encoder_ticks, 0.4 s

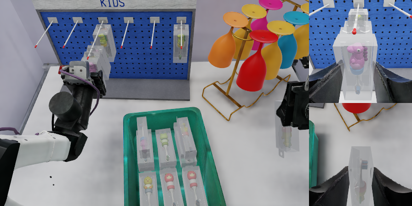R joints -3 49 61 -45 -7 -3, 257 -298 274, 84 7 -53, 8 -100 -1, 30. L joints -15 88 33 69 -14 4, 433 221 247, 97 -4 23, -4 -100 -1, 47. Camera -122 -4 751, 65 5 -76, 2 -100 -4
2009,2610,2742,1536,1966,2009,30,1873,3050,2429,2832,1893,2091,47

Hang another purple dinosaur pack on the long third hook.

2009,2610,2742,1536,1966,2009,16,1884,3089,2465,2838,1905,2085,35
